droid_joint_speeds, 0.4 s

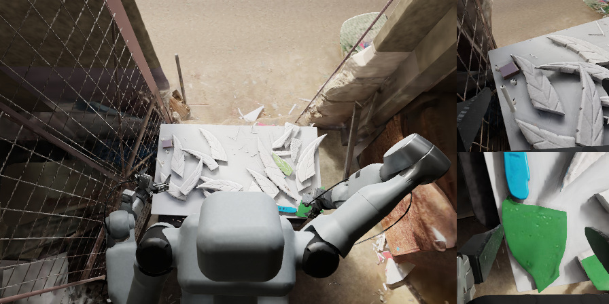R joints -120 -46 10 122 54 5 6, 194 -320 53, 4 20 -98, 98 -19 0, 79. L joints 119 -73 -70 -135 -25 28 35, 298 323 216, 78 -24 -58, -28 -96 2, 100. Camera 6 13 1389, 31 2 -95, 3 -100 -1

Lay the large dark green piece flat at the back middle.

[-0.06, -0.04, 0.00, 0.01, -0.16, 0.00, 0.05, 0.21, 0.00, 0.00, 0.00, 0.00, 0.00, 0.00, 0.00, 0.00]
